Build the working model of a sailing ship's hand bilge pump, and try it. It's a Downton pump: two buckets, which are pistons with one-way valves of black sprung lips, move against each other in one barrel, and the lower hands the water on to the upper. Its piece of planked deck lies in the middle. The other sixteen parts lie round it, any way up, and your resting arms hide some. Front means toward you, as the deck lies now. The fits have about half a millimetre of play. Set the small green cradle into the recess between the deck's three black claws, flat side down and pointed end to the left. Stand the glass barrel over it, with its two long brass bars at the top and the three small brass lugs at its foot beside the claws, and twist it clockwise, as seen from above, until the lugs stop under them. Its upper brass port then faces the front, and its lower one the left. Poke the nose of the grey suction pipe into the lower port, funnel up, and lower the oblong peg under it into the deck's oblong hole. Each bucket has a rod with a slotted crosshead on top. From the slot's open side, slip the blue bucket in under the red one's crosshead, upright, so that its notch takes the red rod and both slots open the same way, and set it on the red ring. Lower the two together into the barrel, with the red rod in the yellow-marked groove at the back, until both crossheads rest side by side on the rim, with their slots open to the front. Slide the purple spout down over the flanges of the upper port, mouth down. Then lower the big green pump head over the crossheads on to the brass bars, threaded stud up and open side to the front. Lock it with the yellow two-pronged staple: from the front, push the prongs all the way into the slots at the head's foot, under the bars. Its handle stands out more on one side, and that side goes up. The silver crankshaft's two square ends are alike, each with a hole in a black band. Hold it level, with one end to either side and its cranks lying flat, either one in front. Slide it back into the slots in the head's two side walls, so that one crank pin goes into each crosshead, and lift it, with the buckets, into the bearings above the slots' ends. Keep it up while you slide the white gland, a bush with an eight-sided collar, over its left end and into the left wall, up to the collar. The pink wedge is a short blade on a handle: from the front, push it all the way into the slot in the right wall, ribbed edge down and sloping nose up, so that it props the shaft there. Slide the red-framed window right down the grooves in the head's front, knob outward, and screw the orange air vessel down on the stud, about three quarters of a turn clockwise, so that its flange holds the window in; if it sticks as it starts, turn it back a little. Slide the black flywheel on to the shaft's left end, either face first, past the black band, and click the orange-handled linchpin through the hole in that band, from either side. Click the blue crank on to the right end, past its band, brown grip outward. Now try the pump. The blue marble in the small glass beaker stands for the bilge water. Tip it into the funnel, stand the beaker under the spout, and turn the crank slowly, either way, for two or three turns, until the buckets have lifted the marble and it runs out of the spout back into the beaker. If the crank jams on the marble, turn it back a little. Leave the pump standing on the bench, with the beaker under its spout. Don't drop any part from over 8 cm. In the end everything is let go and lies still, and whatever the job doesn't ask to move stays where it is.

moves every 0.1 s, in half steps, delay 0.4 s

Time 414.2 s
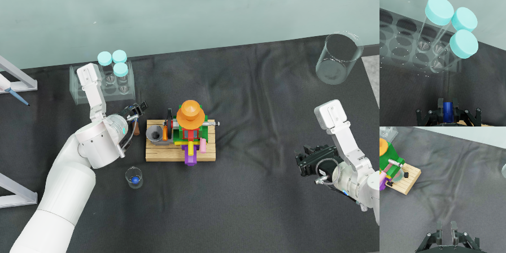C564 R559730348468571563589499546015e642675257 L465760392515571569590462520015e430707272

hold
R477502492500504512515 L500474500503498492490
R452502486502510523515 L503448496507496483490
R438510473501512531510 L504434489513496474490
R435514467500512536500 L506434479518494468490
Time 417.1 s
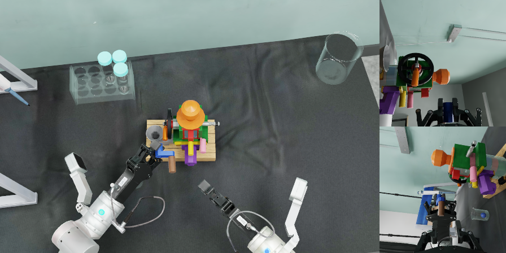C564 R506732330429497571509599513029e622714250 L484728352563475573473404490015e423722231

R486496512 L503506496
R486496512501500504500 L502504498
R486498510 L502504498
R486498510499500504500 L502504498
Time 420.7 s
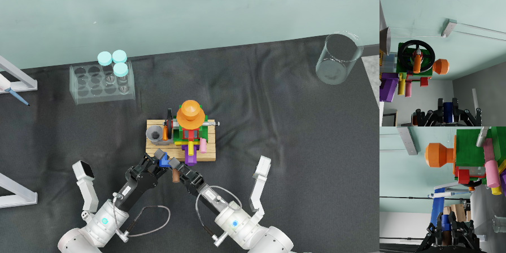C564 R491730341427489568494599509015e607722258 L487730348564470571466406491015e424723230

hold
hold
L500500500500500498514
L500500500500500498510
L500500500500500500508
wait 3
L490504490
L483508483
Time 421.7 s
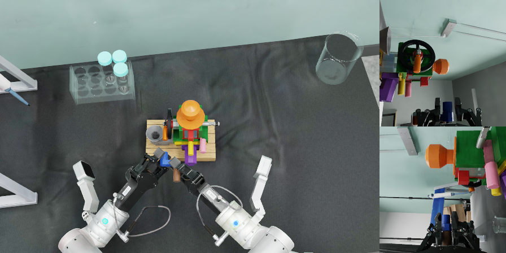C564 R491730342427489568494599509016e607722258 L487730348564470571466406491024e424723229

L481510481
L488506486
L492504488
L491502490
L490504490
L488504488
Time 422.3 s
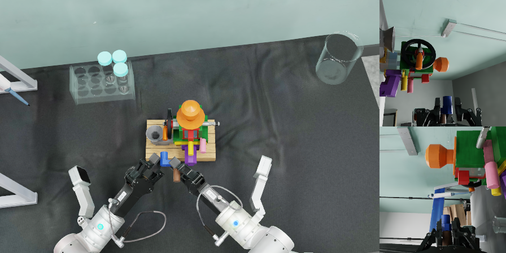C564 R491730342427489568494599509016e607722258 L484731345564470571466406491024e422722227

L490504488
L491502490
L497500495
hold
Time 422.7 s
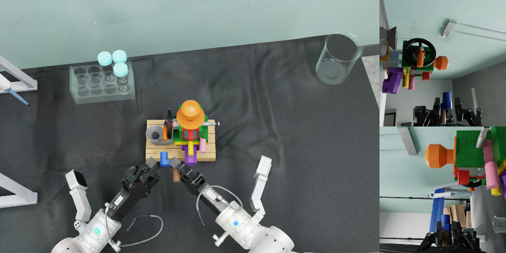C564 R491730342427489568494599509016e607722258 L482732343564470571466406491024e421722226

hold
hold
R516492511506498487490 L490498500502494514500
R532484524511494473490 L480498499503488529500
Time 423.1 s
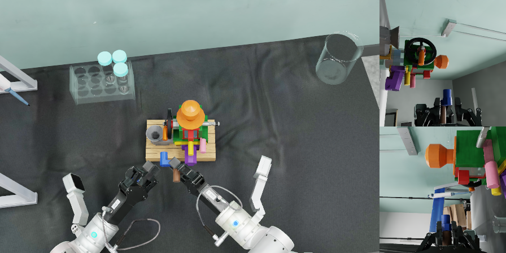C564 R491730342427489568494599509016e609721259 L481732341564470571466406491024e419720224

R545474534516492466490 L474496498504486537500
R547472534518492465490 L479496494502486537500
R545476532518490465490 L483496495502488537500
R546478530518488467490 L485496495502490537500
R546480530518488467490 L484496497503490539500
R546482530518488467490 L484496497503492539500
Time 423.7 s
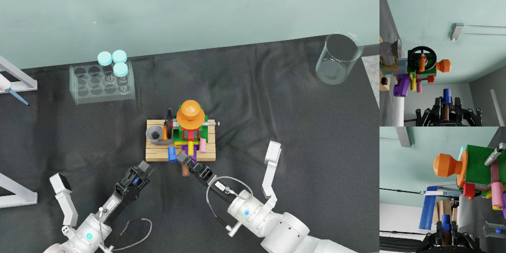C564 R497728346422500563514597517016e615714263 L477732342562484577490401487024e415716220

R544484530520486467490 L487496496502494539500e464454498
R542486529520486467490 L486496498502494539500e463452502
R542490529520484469490 L490498496502496539500
R542492529520484469490 L490498496502498539500
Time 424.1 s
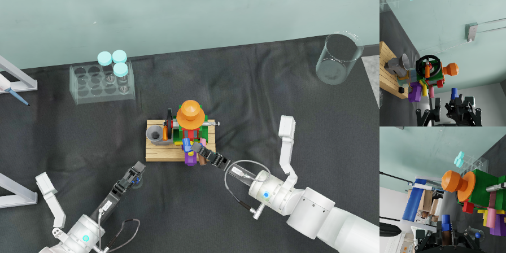C564 R505725350418513556534589530016e623704267 L474732341559500581519403486024e409709217

R542494529519484471490 L489496496500498538500
R540494527519482473490 L486494498499500540500
R538498529519480473490 L488492498499502540500
R538498529519480473490 L487492502500502538500
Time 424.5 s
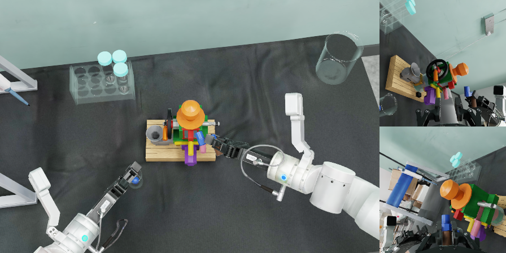C564 R512725354416525548548575546016e627696271 L471732341554516583546412487024e403701217

R536498528519478473490 L488490500500504538500
R536500526519478475490 L488492500499504540500e482458521
R532502528518478477490 L488494500497506540500e484462524
R528504525518476477490 L490494498498508538500
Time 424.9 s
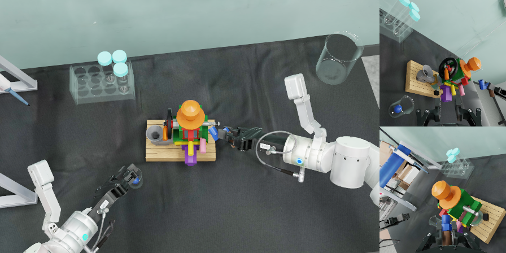C564 R519725358415536538553558562016e628690274 L468732340547531582569429488024e399693219

R526506525518474477490 L488492500498508538500
R524506524516474478490 L488494500496510538500
R520508524516474480490 L487490502496510538500
R518508523517472481490 L485490504496510538500
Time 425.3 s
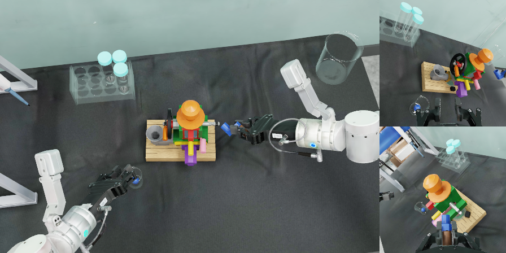C564 R525728361417548528549539578016e626686279 L465732340539546580586451486024e396687223

R515510521517472481490 L487490502494512535500
R513510520515472482490 L486490502494514534500
R505512519515470484490 L483488503494514534500
R501512520515468484490 L479490503492512533500
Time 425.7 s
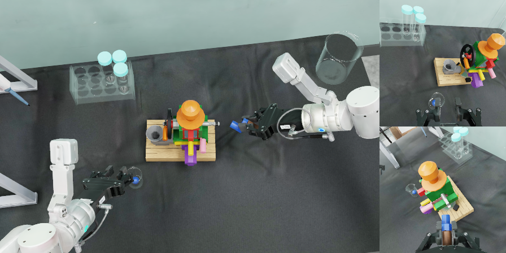C564 R530731365420558517536523590016e622681285 L462732339530560575595476482024e395686227

R487512516515468484490 L489490506497508518500e500494522
R479508515515470486490 L497492508e498490510
R482502509510480491490 L497500504
R485498508505492497490
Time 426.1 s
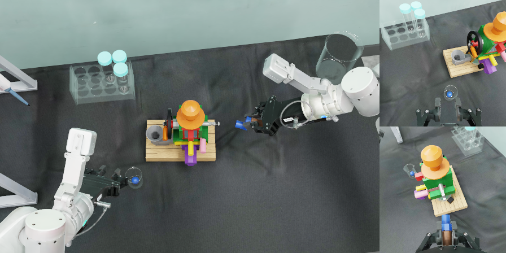C564 R532735367425566506517509598016e615678292 L458732338520571568596498473024e395686231

R485498504
R484498501500496498490
R486498502
R484496501502498500490
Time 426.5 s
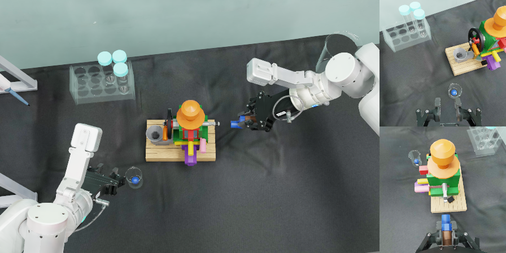C564 R528736369429571501503502600016e608676298 L458731339520571568596500471024e395685233

R486496502502498500490
R487498502
R493498503
hold
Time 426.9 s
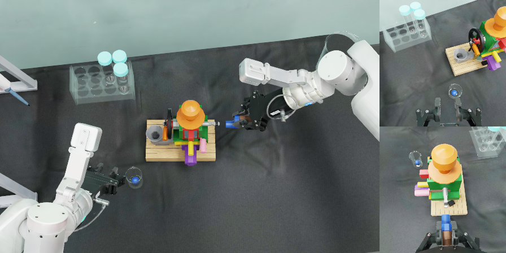C564 R525736369430571500501502600016e605676299 L458731339520571568596500471024e395685233

hold
hold
hold
hold
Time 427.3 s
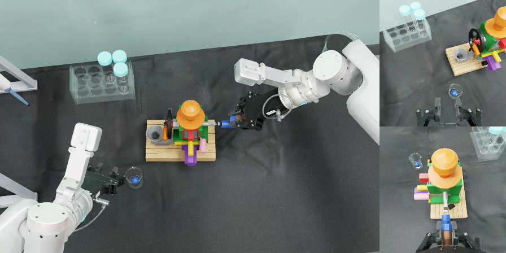C564 R524737369430571499500501600016e605676299 L458731339520571568596500471024e395685233

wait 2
R498500498512498500490
R494502497524496500490
R493502493516498501490
R491504492
R488502498
R486504500
R488502498
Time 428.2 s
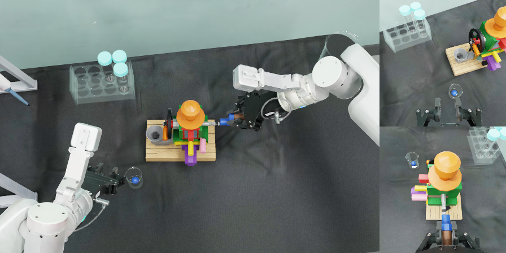C564 R522736369430571506498490599016e607676298 L458731339520571568596500471024e395685233

R490502498
R488502500
R488502500
R490502498
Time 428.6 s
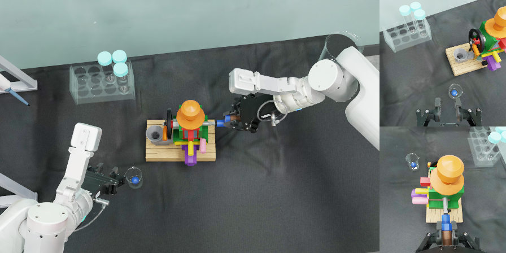C564 R520736369430571506498490599016e607676298 L458731339520571568596500471024e395685233

R494502499
R492502499
R492502499
R492502499
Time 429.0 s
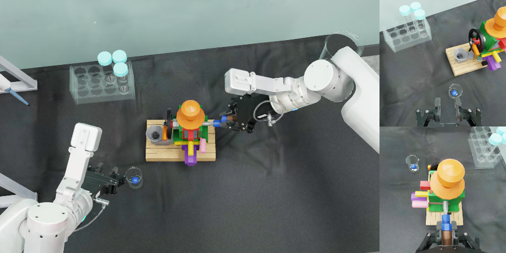C564 R519736369430571506498490599016e606676298 L458731339520571568596500471024e395685233

R494502499
hold
hold
hold
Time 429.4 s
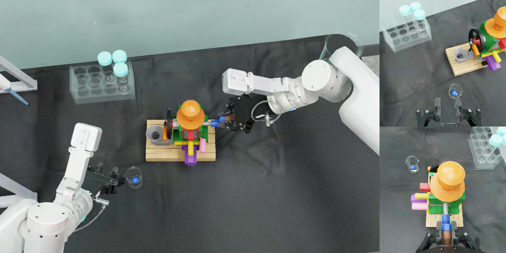C564 R518736369430571506498490599016e606677299 L458731339520571568596500471024e395685233

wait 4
R496500501
R490500500
R488500500
R486500500
R486500500
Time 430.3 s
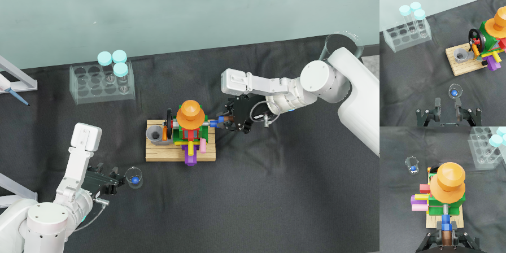C564 R517736369429571506499490600016e605677299 L458731339520571568596500471024e395685233

R486500500
R490500500
R492500501
R494500501
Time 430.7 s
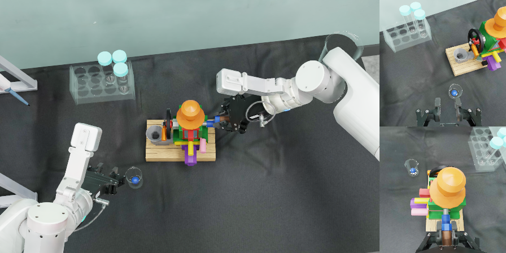C564 R514736369429571506499490600016e604677299 L458731339520571568596500471024e395685233

R494500501
hold
hold
hold
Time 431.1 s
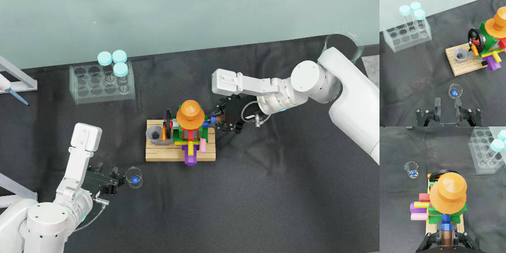C564 R512736369429571506499490600016e603677300 L458731339520571568596500471024e395685233

hold
R498500500500500500514 L500500500500500500524
R498500500500500500509 L500500500500500500524
R498500500500500500507 L500500500500500500516
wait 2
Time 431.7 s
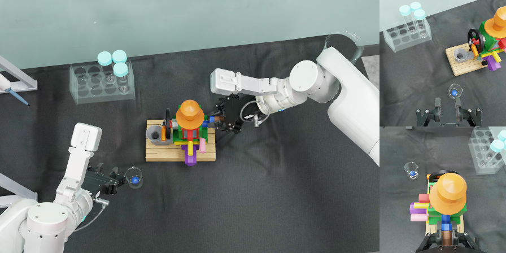C564 R512736369429571506499490600017e603677300 L458731339520571568596500471032e395685233

hold
hold
R516484499 L505518495504502499500
R533470497 L508536489509504495500
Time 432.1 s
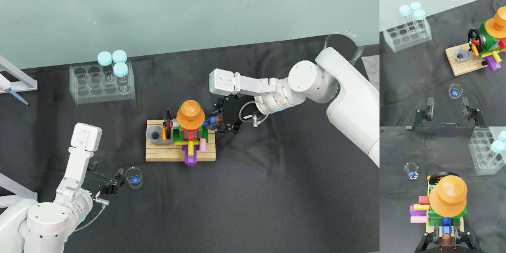C564 R511736369429571506499490600024e603677300 L458731339520571568596500471047e395685232

R540460501500502500500 L511564471511508494500
R540460501500506498500 L510576467513510494500
R528470501 L508568467507508497500
R531474497500514498500 L504570476505506497500
R540476491496524497500 L507570485511506496500
R543476487496524497500 L507578483507506495500
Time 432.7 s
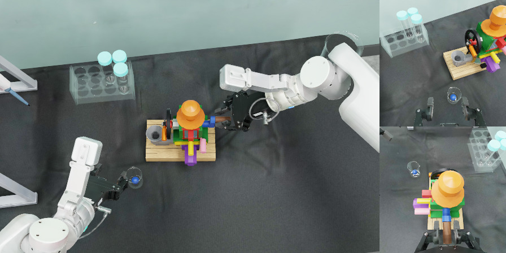C564 R518731368430571506500491600024e608674298 L460738338526561575594500467047e395684228

R543484485499526496500 L513576494507506495500
R544488481499532496500 L516574513509504495500
R531496483496522497500 L515554509503502494500e514534515
R532502481496524499500 L511534516e511524520
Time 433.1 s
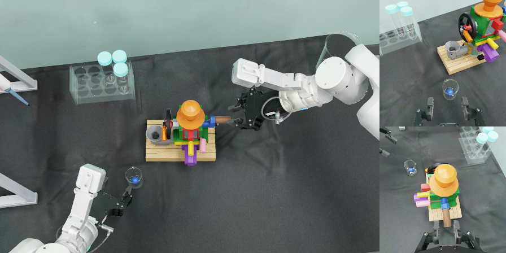C564 R525726367433573514514493599024e616673293 L461751335531555578593501462047e396687226

R538504480498534500500 L511520532502502500500
R546510469496538499500 L510514522
R544514467496538499500 L505506505
R544516467498538500500
